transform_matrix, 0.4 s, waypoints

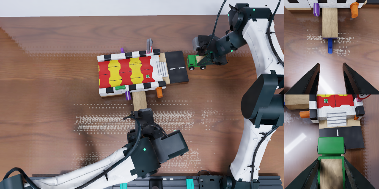R 443 -168 133, -2 59 -81, 100 5 1, 36. L 172 39 135, 51 6 -86, 12 -99 1, 40. Camera 54 30 794, 35 2 -93, 0 -100 -2
right matrix: -0.050 0.999 -0.022 0.443 0.804 0.053 0.592 -0.168 0.593 0.012 -0.805 0.133; gripper: 0.036
left matrix: 0.852 0.122 0.508 0.172 0.109 -0.993 0.055 0.039 0.511 0.008 -0.859 0.135; gripper: 0.040

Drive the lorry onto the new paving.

right matrix: -0.038 0.999 -0.034 0.461 0.798 0.050 0.600 -0.119 0.601 -0.004 -0.799 0.113; gripper: 0.031
left matrix: 0.852 0.123 0.509 0.172 0.111 -0.992 0.053 0.039 0.511 0.011 -0.859 0.136
